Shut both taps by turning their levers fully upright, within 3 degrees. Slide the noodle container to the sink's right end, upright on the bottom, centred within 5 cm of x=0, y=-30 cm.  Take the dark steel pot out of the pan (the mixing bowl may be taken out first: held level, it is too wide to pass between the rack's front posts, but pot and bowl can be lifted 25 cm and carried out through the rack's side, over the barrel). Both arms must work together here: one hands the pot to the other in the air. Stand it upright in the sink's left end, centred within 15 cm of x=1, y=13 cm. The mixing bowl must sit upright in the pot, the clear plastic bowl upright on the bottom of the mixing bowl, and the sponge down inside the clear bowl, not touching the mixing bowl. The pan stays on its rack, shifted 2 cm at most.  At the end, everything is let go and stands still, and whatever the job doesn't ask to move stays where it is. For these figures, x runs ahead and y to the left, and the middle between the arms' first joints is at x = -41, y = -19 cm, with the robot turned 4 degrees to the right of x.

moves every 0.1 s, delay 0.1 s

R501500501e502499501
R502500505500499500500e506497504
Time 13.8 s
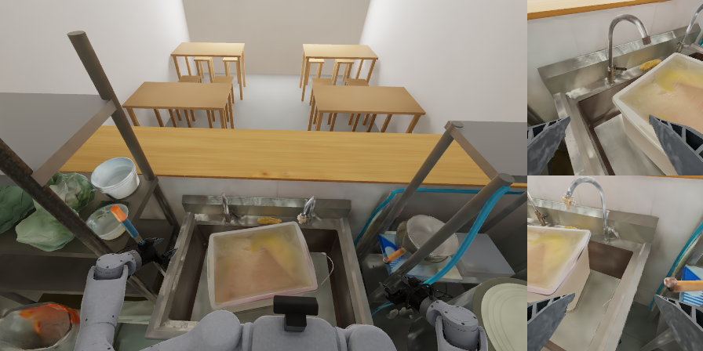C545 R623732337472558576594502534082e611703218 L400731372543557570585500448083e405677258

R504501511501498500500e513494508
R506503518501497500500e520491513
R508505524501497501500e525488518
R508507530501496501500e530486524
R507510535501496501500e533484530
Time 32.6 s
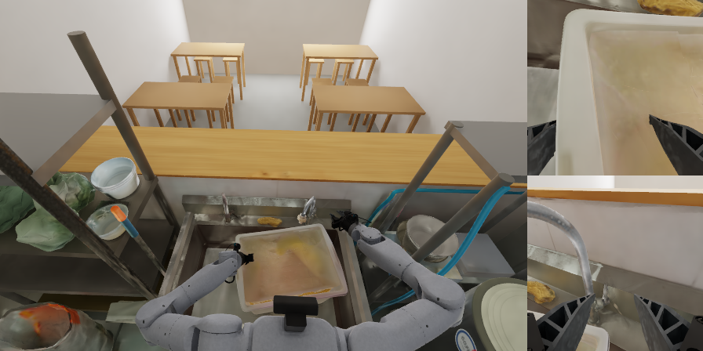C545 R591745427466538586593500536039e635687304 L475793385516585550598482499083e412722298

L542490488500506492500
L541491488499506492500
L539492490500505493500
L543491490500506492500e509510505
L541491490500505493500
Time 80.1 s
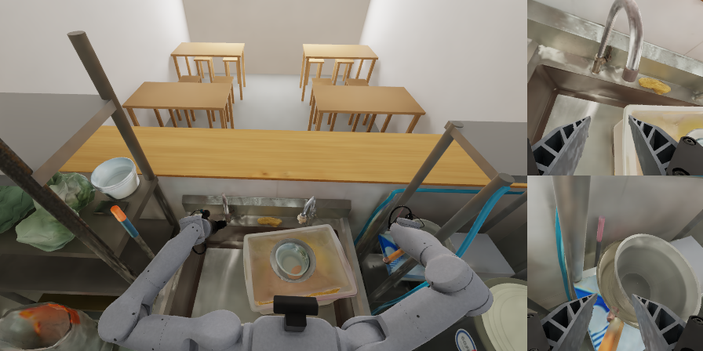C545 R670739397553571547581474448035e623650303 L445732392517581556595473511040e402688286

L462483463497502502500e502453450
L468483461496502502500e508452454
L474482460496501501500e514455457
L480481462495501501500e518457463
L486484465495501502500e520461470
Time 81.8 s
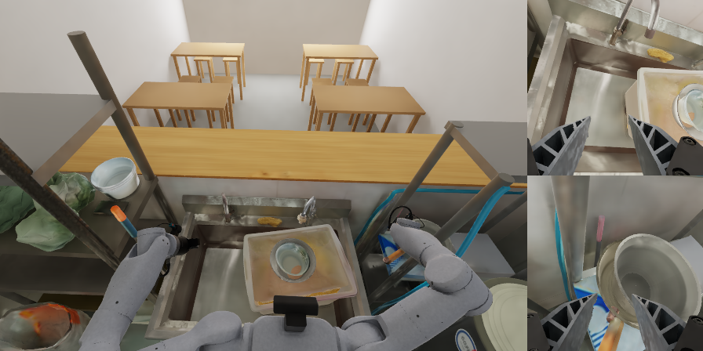C545 R672740397553571546581474447035e623652305 L431717361519588544596474509040e414654256

R524518516499502500500e497519527
R528524518e497526531
R528529521e496533533
R527534520e495539533
R523537518e495544530
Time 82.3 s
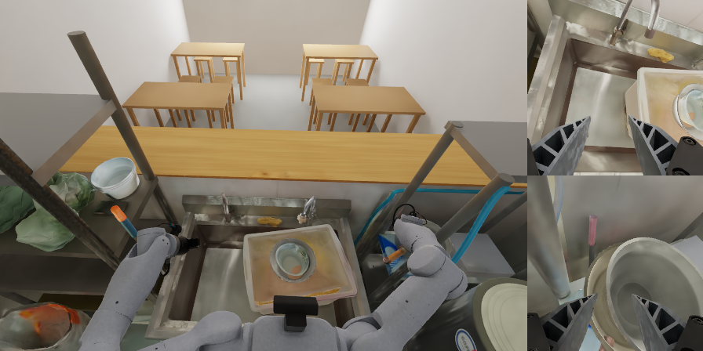C545 R683749407554571545580474446035e621663316 L431717361519588544596474509040e414654256

R519537516499499499500e495545525
R514535513500498500500e495544519
R510532510e495539514
R506525506e496531509
R502516504500499500500e497520505
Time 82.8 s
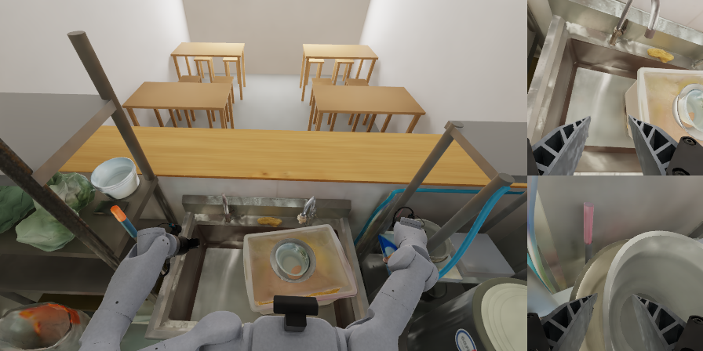C545 R691765414553571546581474447035e619681326 L431717361519588544596474509040e414654256

R500508502e499508502
R500502501
hold
R499500502
R499500501
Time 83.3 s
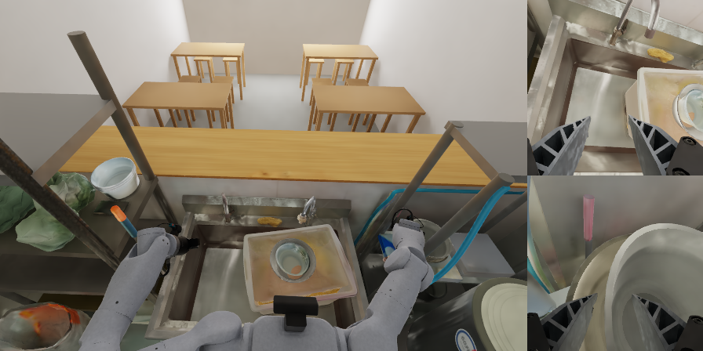C545 R692768414553571546581474447035e618686327 L431717361519588544596474509040e414654256

R498500501
hold
hold
hold
hold
R500500500500500500464
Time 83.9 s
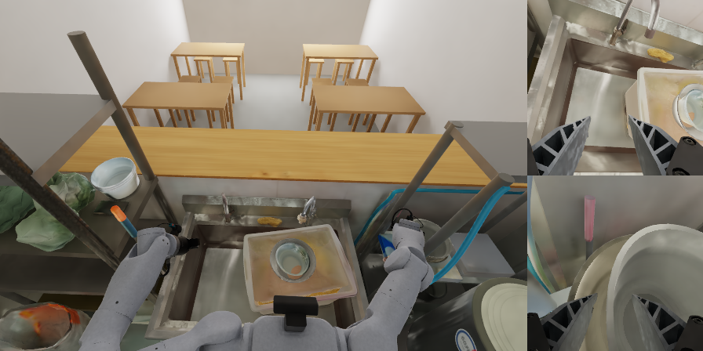C545 R691768415552571547581475447035e618686327 L431717361519588544596474509040e414654256

R500500500500500500464
R500500500500500500478
hold
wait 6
R501487500
R501475500
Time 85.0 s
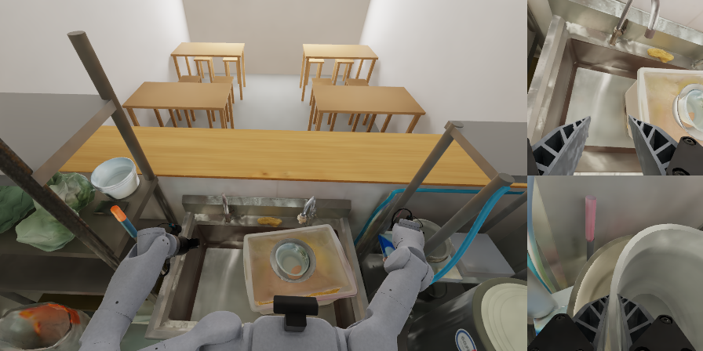C545 R690767415552572546581475448004e618684327 L431717361519588544596474509040e414654256

R502464501500500499497
R501461502501499498496
R498458501501497498496
R495457499501496499496
R492452497502495500496
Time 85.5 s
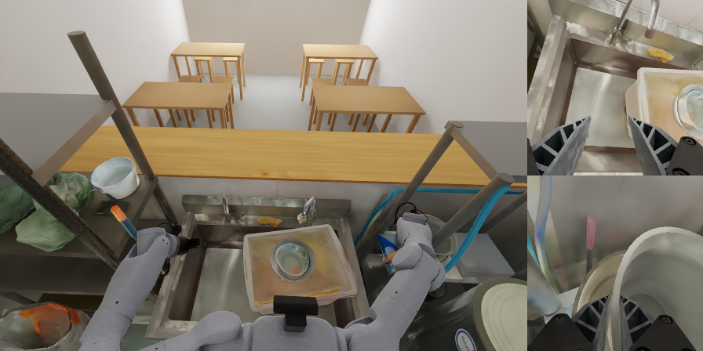C545 R689753414552572546582473450004e619673323 L431717361519588544596474509040e414654256

R488450496502494500496
R493466498502496500496
R497484502
R500497501
R501498501
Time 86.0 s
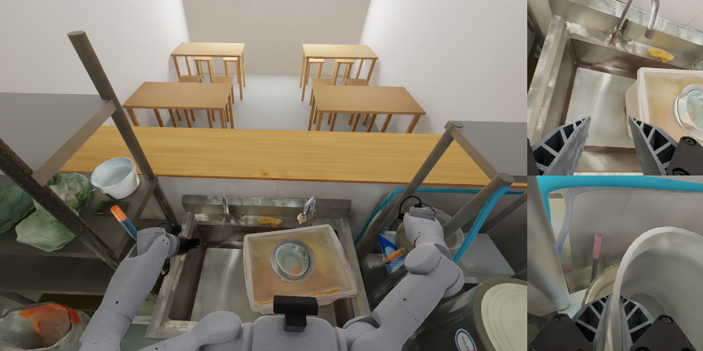C545 R686739412548572550585474455004e620661317 L431717361519588544596474509040e414654256

R501497501
R501497501
R501497501
R500498501
hold
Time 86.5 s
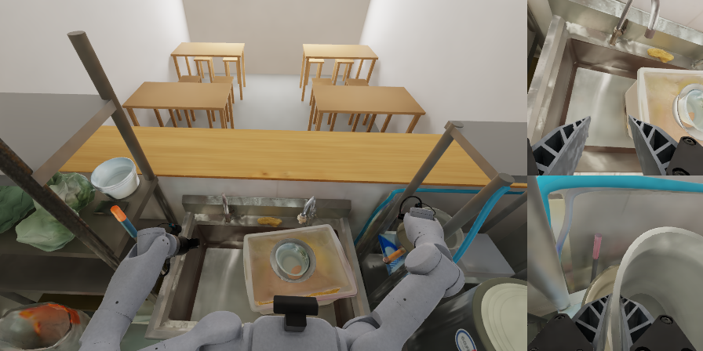C545 R686739412548571551585474455004e620661316 L431717361519588544596474509040e414654256

R496496499501498499496
R491494497501495499496
R487493495501494499496
R487492494501495499496
R488492494501495499496
R490493495502495499496
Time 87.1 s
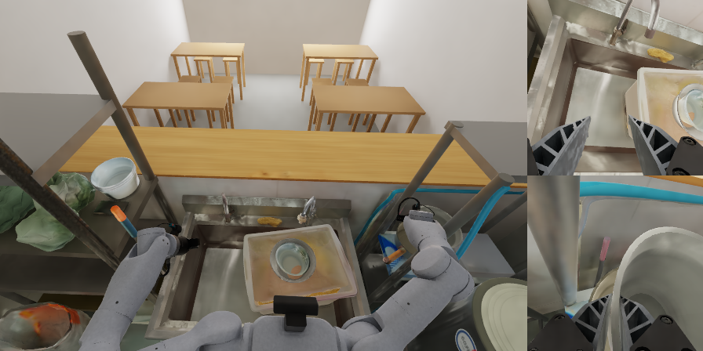C545 R681736410546569556588472462004e621656312 L431717361519588544596474509040e414654256

R489493495502495500496
R488494493501495500496
R489493493501495499496
R489493494502495499496
R488493494502494499496
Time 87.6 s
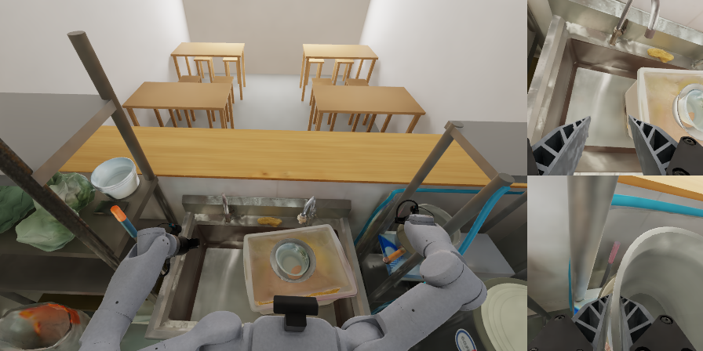C545 R675732408541567562591471471004e622651305 L431717361519588544596474509040e414654256

R490494495501495499496
R489493496501495499496
R487492496501495499496
R485491496502494499496
R485490497502494499496
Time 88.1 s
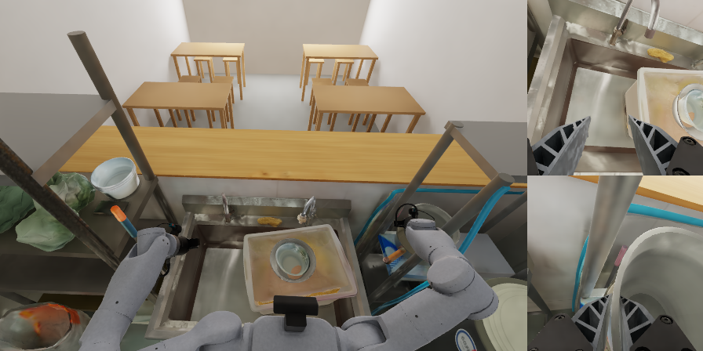C545 R670729404536565567593469479004e622647299 L431717361519588544596474509040e414654256

R486491497502494499496
R490493498501495499496
R489493498501495499496
R487491497501495499496
R486490497502494499496
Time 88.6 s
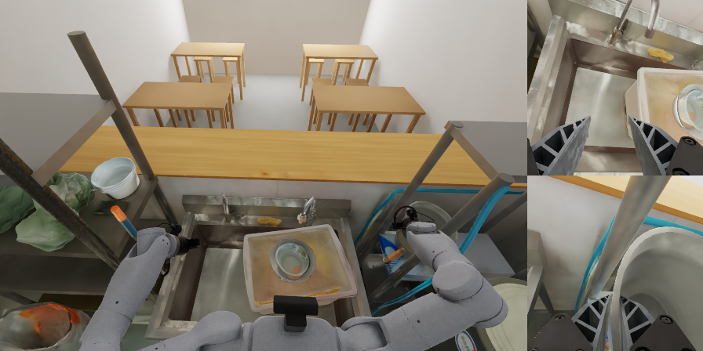C545 R665727403531563571594468487004e621644295 L431717361519588544596474509040e414654256

R486490498502494499496
R486491497502494499496
R490493499501496499496
R484489497502492498496
R474483495503487498496
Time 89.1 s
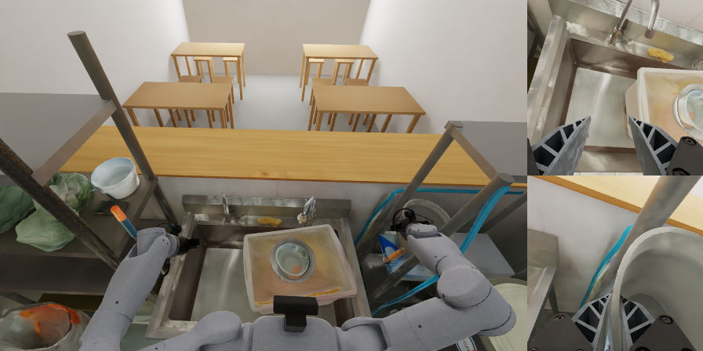C545 R659723401525560576594467496004e620641290 L431717361519588544596474509040e414654256

R469479494503486498496
R470478494503487497496
R470478494502487497496
R471479494501488497496
R472478495501489497496
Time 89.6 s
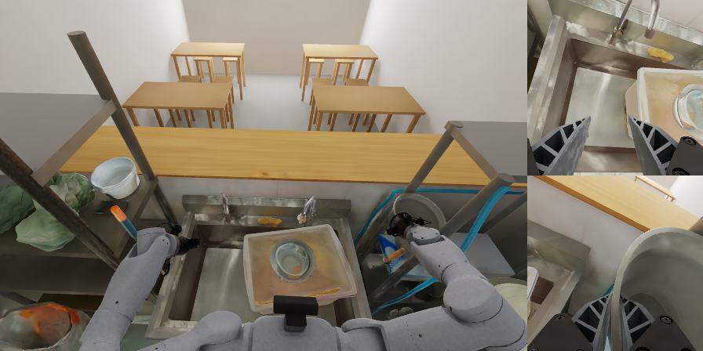C545 R645715397508557582591463517004e617636283 L431717361519588544596474509040e414654256

R472478495500489498496
R472478495500489498496
R473478496500489497496
R473478495498490498496
R473478496498490498496
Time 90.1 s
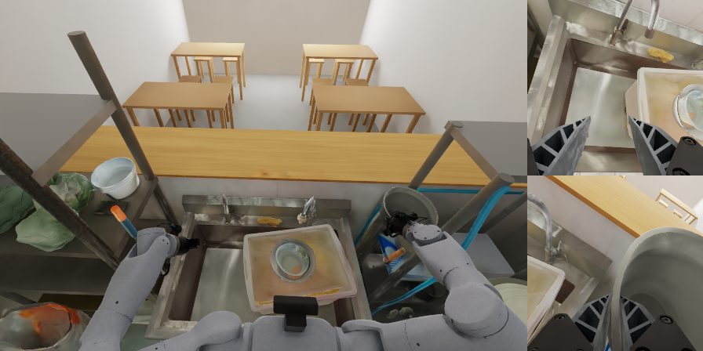C545 R631705393494558581585460535004e612631277 L431717361519588544596474509040e414654256

R473476496497489498496
R473476496496489498496
R485482499499494498496
R495490502
R500498502
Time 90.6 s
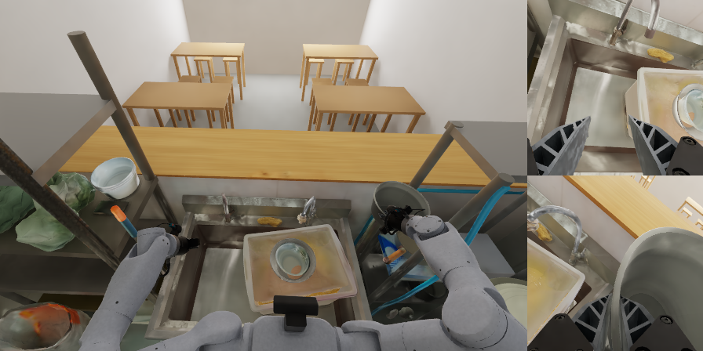C545 R621697391484563576577460549004e607628274 L431717361519588544596474509040e414654256

hold
R499499501
R499498501
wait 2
R495497504500499499496e497498503
R483490512501495495496e490494509
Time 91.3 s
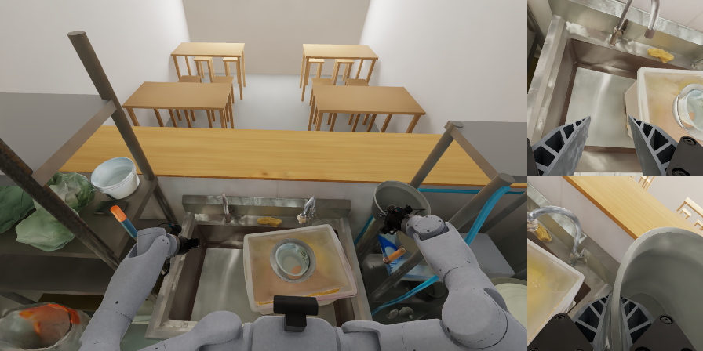C545 R621697391484562577577459549004e606627275 L431717361519588544596474509040e414654256

R464484522502488491496e481489518
R440481531502482487496e471486527
R414487536501476485496e461486536
R388500535500470484496e453489543
R365519527497464485496e447494549
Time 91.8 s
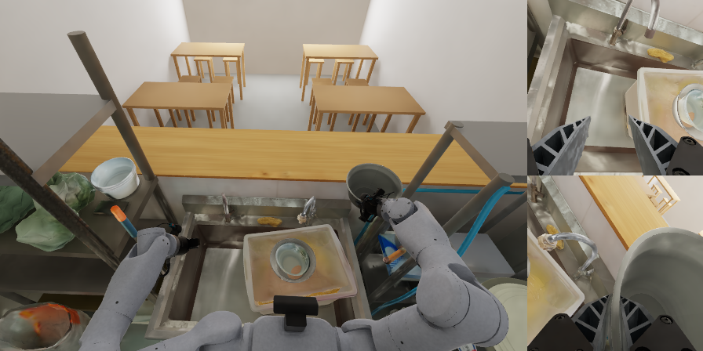C545 R591689403474562573551445566004e594623285 L431717361519588544596474509040e414654256

R346540511494460488496e442502552
R404532501495476493496e463504533
R401544485493475494496e462509531
R374559467491467496496e453516537
R397548467492473498496e464513528
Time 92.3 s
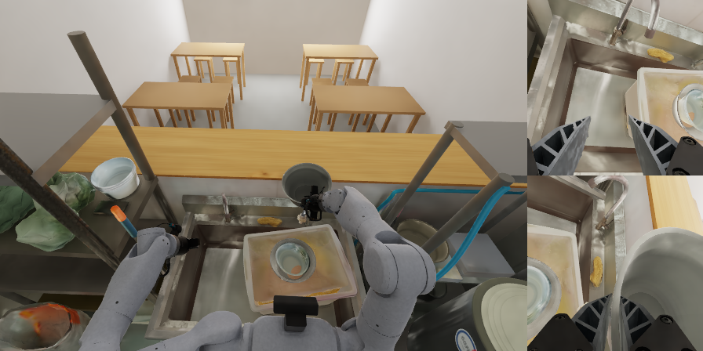C545 R531704403449572548501445584005e571624303 L431717361519588544596474509040e414654256

R409552453490475499496e465517525
R398556436488471501497e460523527
R419546442489477501497e469519521
R437540441489481502496e473518516
R438535436489481504497e473520515
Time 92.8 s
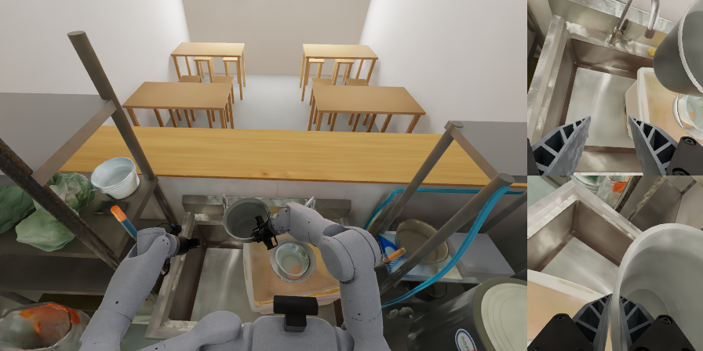C545 R485728375436576508462459583004e552632315 L431717361519588544596474509040e414654256

R434536423487479504497e472522514
R464522451492488502497e483514508
R487508483497496501497e494506503
R498501499
R500499502
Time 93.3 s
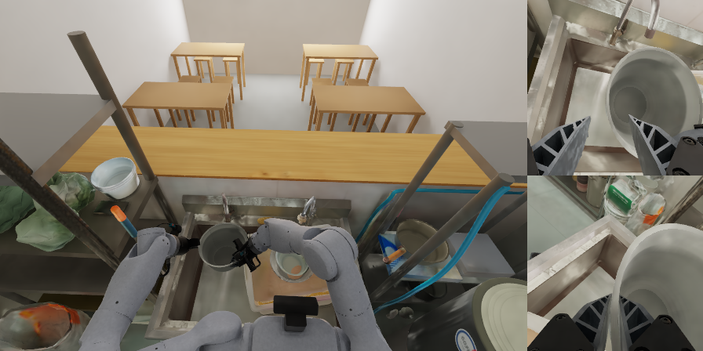C545 R466739352434573484445468577004e544639318 L431717361519588544596474509040e413654257

R501500502
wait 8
L502513509499501502500e494504512
L507542526497501505500e482514539
L514566534495501505500e475527558
L517561524495500502500e480529548
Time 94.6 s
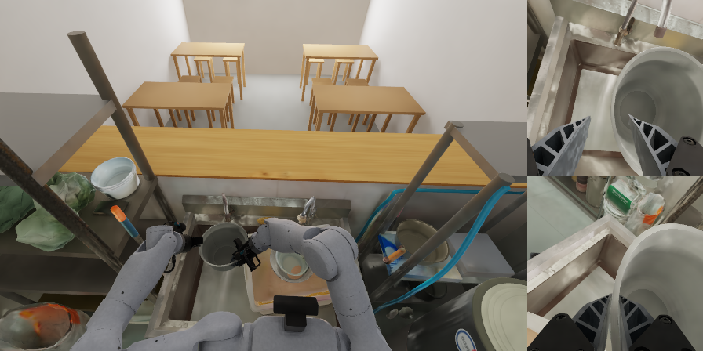C545 R466739352434573484446468578004e544639319 L431727368514589543598480510040e410657263

L511531509497500500500e491517523
L503507502
hold
hold
hold
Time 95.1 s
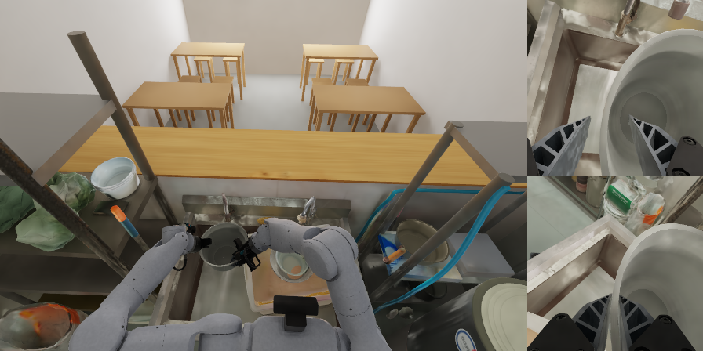C545 R466739352434573484446468578004e544639319 L434739372513591539598482510040e406663274

L500500501500500500460
L500500501500500500460
L500500500500500500475
L501500500500500499494
L501500500500500499494
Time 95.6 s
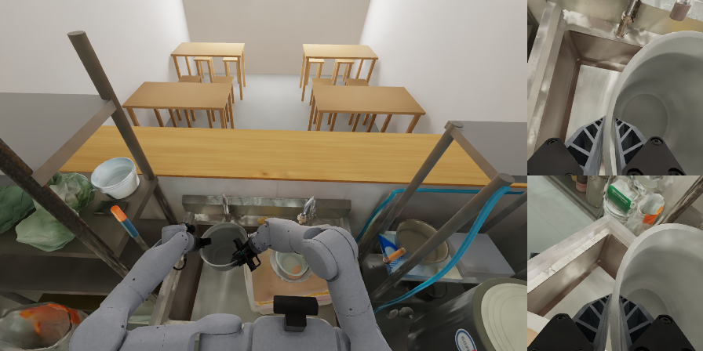C545 R466739352434573484446468578004e544639319 L434739373513591540598482510007e406663274

L501500500500500500494
hold
hold
hold
hold
R500500500500500500531
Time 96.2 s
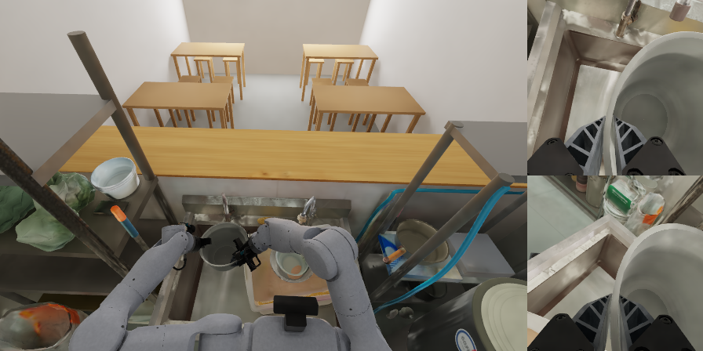C545 R466739352434573484446468578004e544639319 L434739373513591540598482511007e406663274

R500500500500500500531
R500500499500500500522
hold
R501501499
R501501499
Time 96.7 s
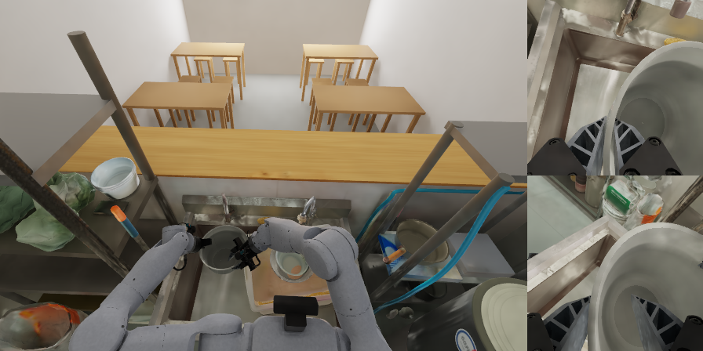C545 R466738353433573484446468578033e545638318 L434739372513591539598482510005e406663274

R501501499
R513488501
R525475504
R534465508e538482493
R537465509e541483492
R538463507
R542464507
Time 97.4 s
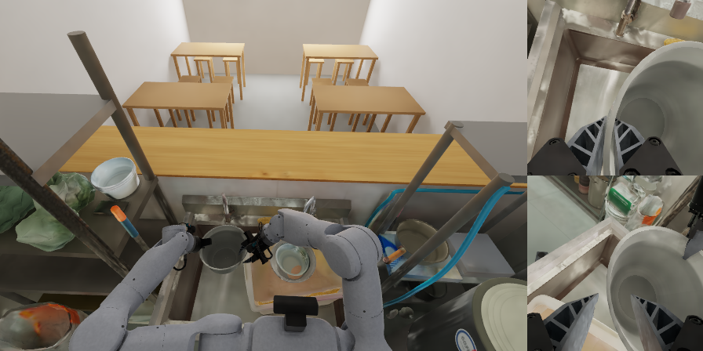C545 R479726355434573483445469578033e557632315 L434739372513591539598482510005e406663274

R544465508501505501500
R545466509501509501500
R545467509501514500500
R545467509501517500500
R545467508500517500500
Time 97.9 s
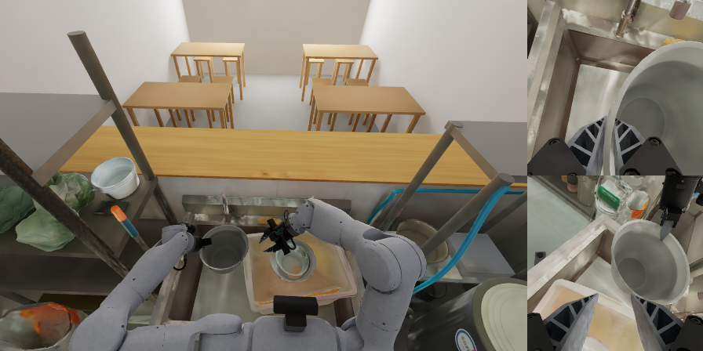C545 R501710359432573493457468585033e573624304 L434739372513591539598482510005e406663274

R546467508500517501500
R546467508501518501500
R545467508501518501500
R545467508501518500500
R545467508501518500500
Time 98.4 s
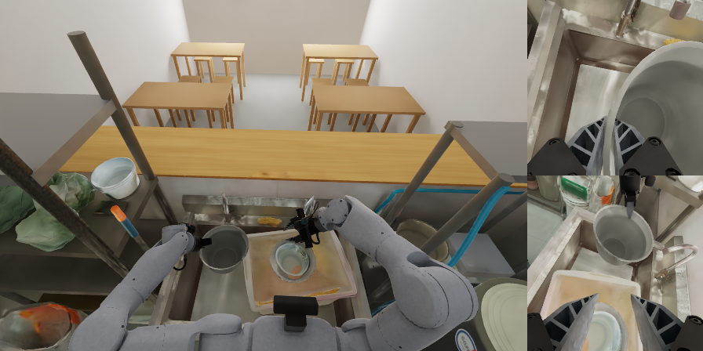C545 R523695364434573514486469594033e585620286 L434739373513591539598482510005e406663274

R545467507501518501500
R545467507501518501500
R545467508501517500500
R545466509502517500500
R528479506502511500500
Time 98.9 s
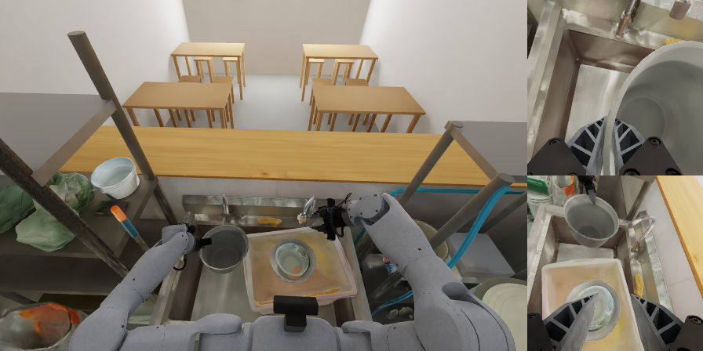C545 R546680369441573534515469594033e589620271 L434739373513591539598482510005e406663274

R510492502501504500500
hold
hold
hold
L495511501499498499496e499502502
L482538503499493498496e497507508
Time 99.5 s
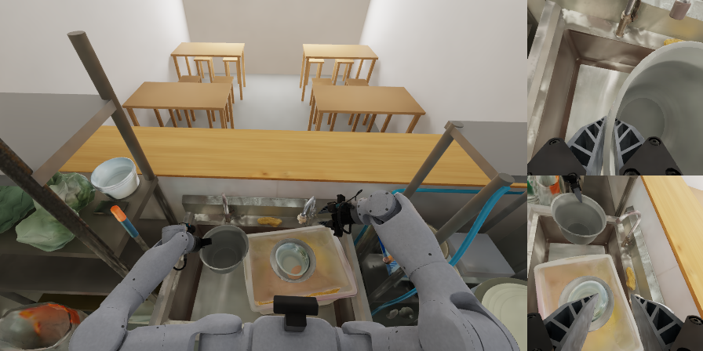C545 R550676370443573539521468592033e589621268 L434739373513591540598481511005e405664274

L464575499498489498496e495513513
L452602484496488499496e494517516
L451608466495491501496e495519515
L460594456495496503496e496518511
L476562462495499502496e497513507
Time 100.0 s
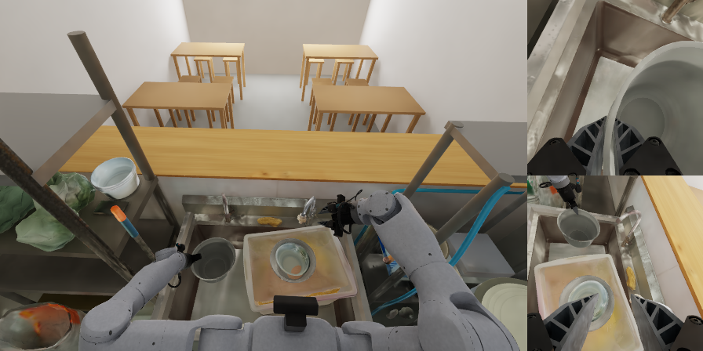C545 R550676370443573539522468592033e589621268 L415776369507590542595481525005e403670280

L491528479496500501496e499506503
L498507493
L500502498
L501501498
L500501498
L500501498
L501501498
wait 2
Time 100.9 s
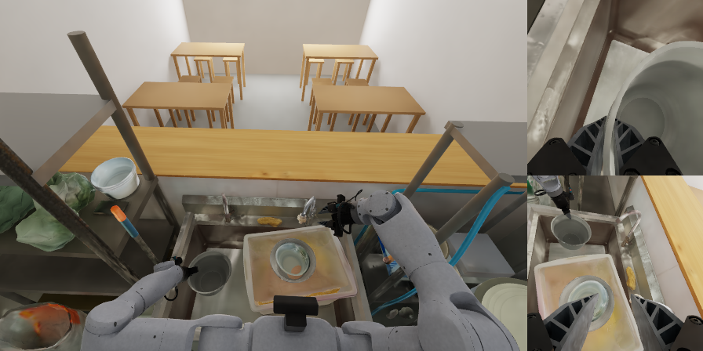C545 R550676370444573539522468592033e589621268 L412788361506592538595483526005e402673281

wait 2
L502505503501498499496e499505501
L507516512504494498496e497519505
L515531521508489496496e495538508
L520545523509483494496e496554508
L521556514507476492496e499565505
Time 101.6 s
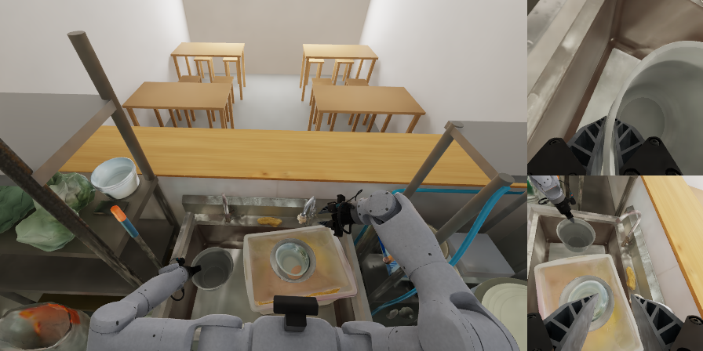C545 R550676370444573539522468592033e589621268 L414796367502588547591479536005e402683283

L520561502505471492496e505569500
L516562488501469493496e510568492
L512560472497469493496e514561486
L509550469496474495496e514546486
L508530480498484496496e511529490
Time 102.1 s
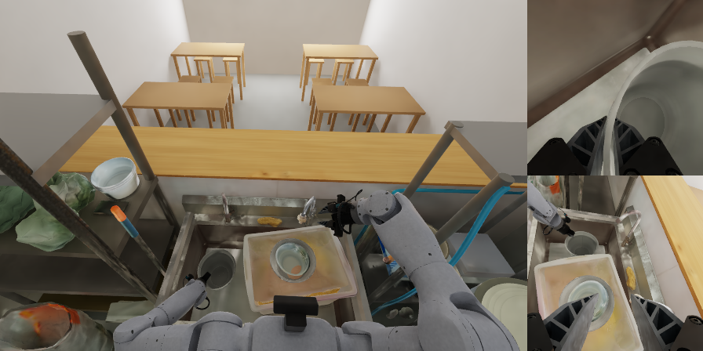C545 R550676370444573539522468592033e589621268 L420824363486587547560469574005e405712281

L505512492499493498496e505512496
hold
L500499503
L501500501
hold
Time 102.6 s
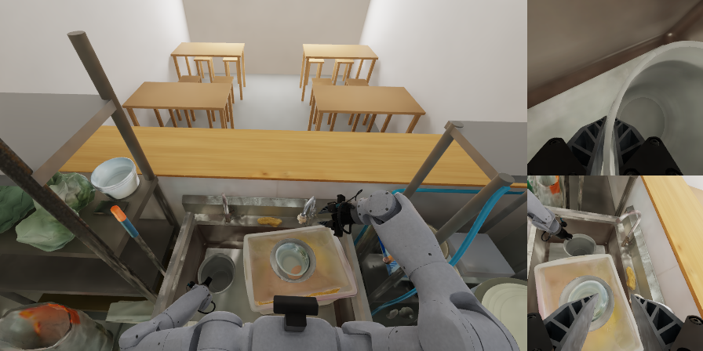C545 R550676370444573539522468592033e589621268 L421829360483588544551469580005e407719279

hold
L500510504501501501496e505511500
L502531507501504504496e516530501
L505537506501504504496e520535503
L507523501e512520502
L503506501
hold
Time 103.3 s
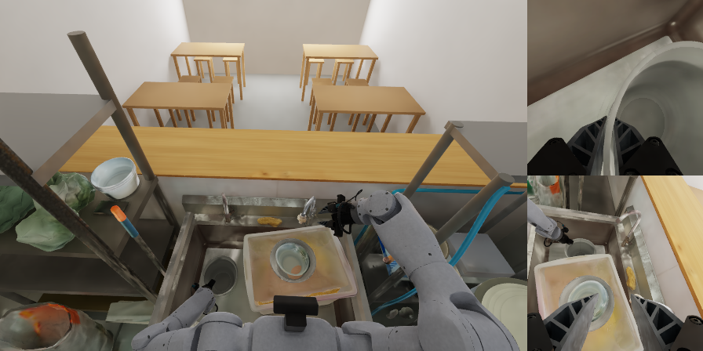C545 R550676370444573539522468592033e589621268 L423840362481587547556470578005e412728280

hold
hold
L500500500500500500526
L500500500500500500526
L499501499499500500519
L499501498
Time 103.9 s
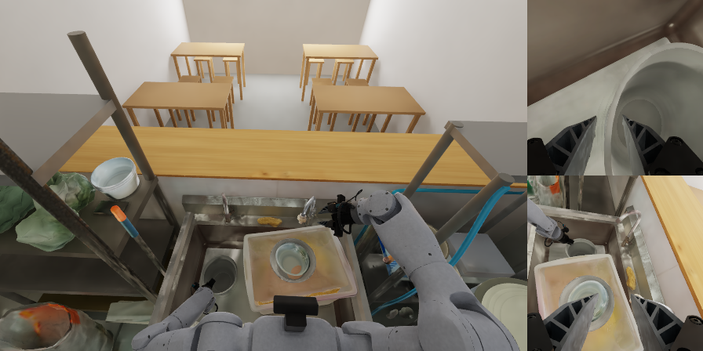C545 R550676370444573539522468592033e589621268 L423839363481586547556470577028e412728280

L499501498
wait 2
L503484490
L506467482
L510455483
L511452487499503500500
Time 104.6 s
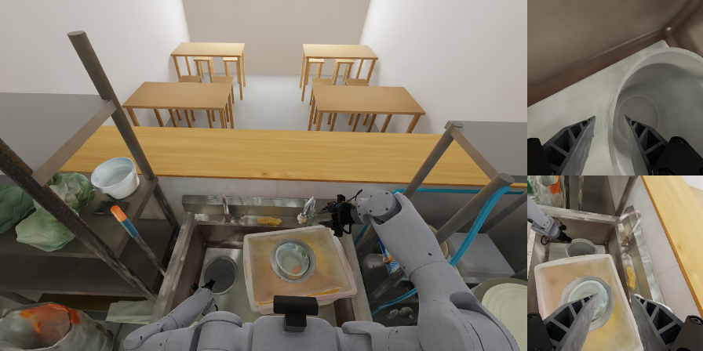C545 R550676370444573539522468592033e589621268 L424831358481587546555470578029e408720279

L512448494499505499500
L511445499499505498500
L511443501500505499500
L512442502500506499500
L513444503499507499500
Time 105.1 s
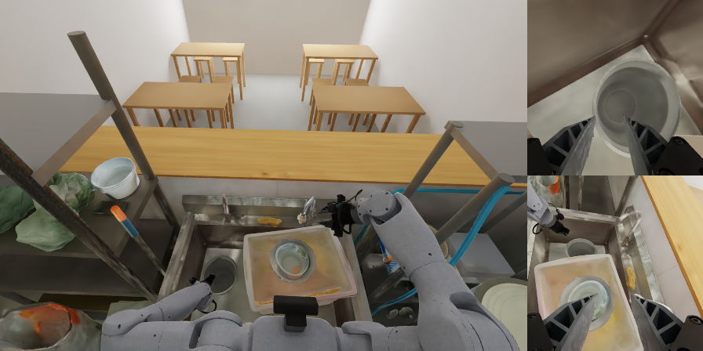C545 R550676370444573539522468592033e589621268 L430805356486588546558470576029e401694283

L512444506499506499500
L518448515500506499500
L521452521500507499500
L527455527500507497496
L528456532500507497500
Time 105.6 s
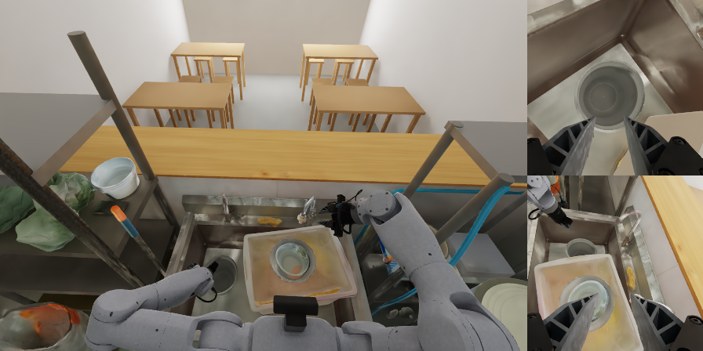C545 R550676370444573539522468592033e589621268 L439779362494590543565471570029e403672288

L530456534501507497495
L530457535501507497500
L530458533500507496495e499517514
L530459532500506495500e509485525
L516477519500504499500
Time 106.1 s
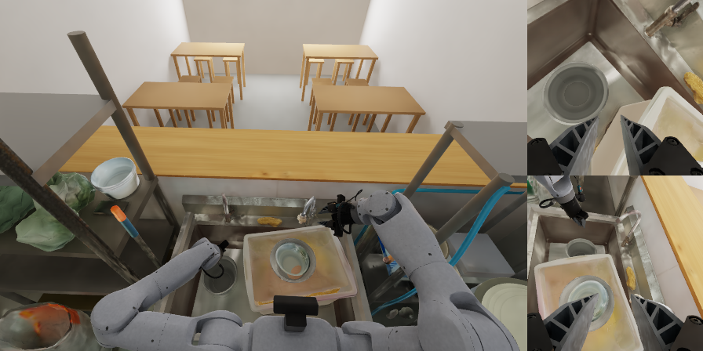C545 R550676370444573539522468592033e589621268 L452760377504591542571467563022e403677290

L505493507
L500502499
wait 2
L499500500e499502498
L497500497499498499500e497505495
L494501493499497498500e495510489
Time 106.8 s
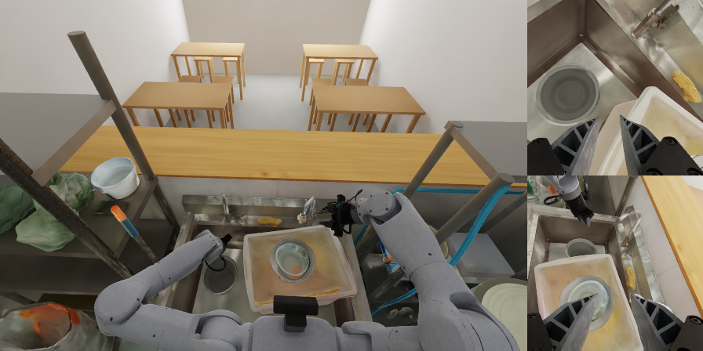C545 R550676370444573539522468592033e589621268 L454756380505591542572468561021e404673293

L494503490498496496500e493516485
L498505487497497495500e493522484
L504505486497497493500e493528484
L514506485497499492500e494534487
L525506485497502491500e497538492
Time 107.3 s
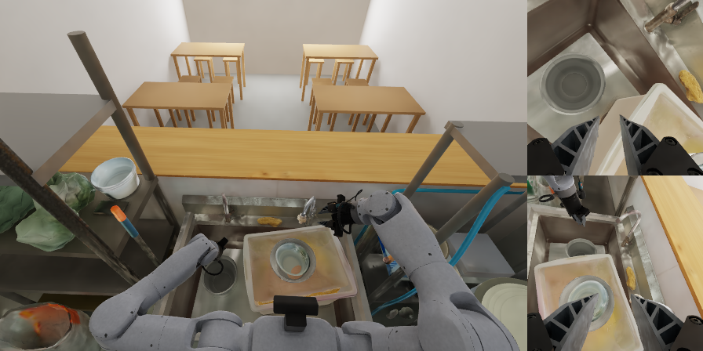C545 R550676370444573539522468592033e589621268 L453758374510592538566465567021e402682287

L536505486497505490500e500542499
L546502487497508491500e503546506
L554499488497511491500e507543514
L559495488499514492500e510536521
L559491489501516494500e513531526
